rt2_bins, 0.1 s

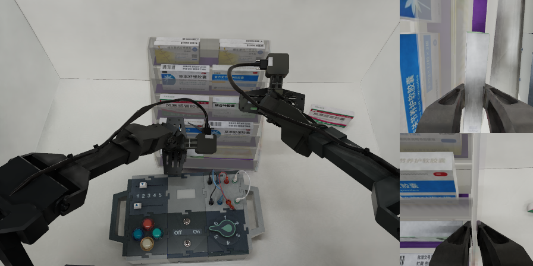R 486 -148 227, 70 -1 -71, -1 -100 1, 4. L 384 76 104, 29 -14 -95, -96 2 -30, 17. Camera 14 7 862, 49 2 -87, 3 -100 0

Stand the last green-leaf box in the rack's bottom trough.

0 128 128 128 128 128 128 255 128 128 128 128 128 128 210
